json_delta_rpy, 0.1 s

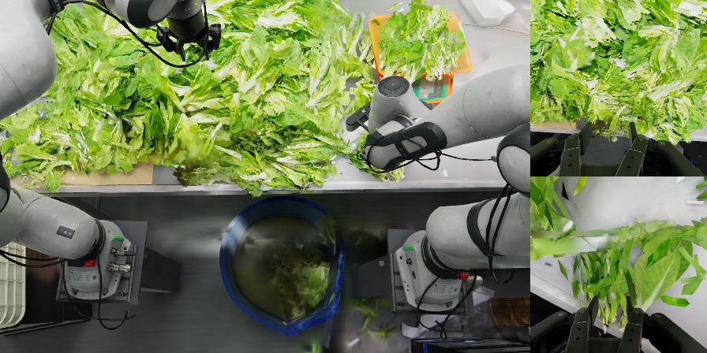R 286 -340 47, -13 -15 -98, 64 -77 3, 41. L 407 172 375, 0 0 -100, 9 -100 0, 54. Camera -152 -13 1193, 31 1 -95, 3 -100 0

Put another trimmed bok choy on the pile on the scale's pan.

{"right": {"position": {"x": -0.3, "y": -0.1, "z": -4.6}, "rotation": {"roll": 0.1, "pitch": -0.1, "yaw": 0.0}}, "left": {"grip": 0.59}}
